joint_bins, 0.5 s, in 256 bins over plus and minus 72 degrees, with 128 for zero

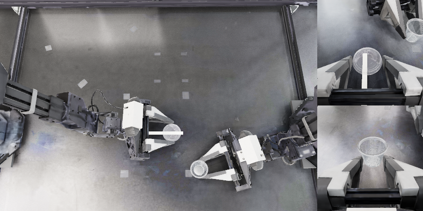R joints 15 27 69 1 -77 -1, -96 -118 19, -25 91 -34, 96 26 0, 32. L joints -1 26 40 0 -42 -1, -1 -36 33, -1 -91 -41, -100 0 1, 49. Camera -172 -11 774, 31 1 -95, 0 -100 -1

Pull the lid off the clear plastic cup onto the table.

128 129 128 128 127 128 120 128 128 128 128 128 128 194
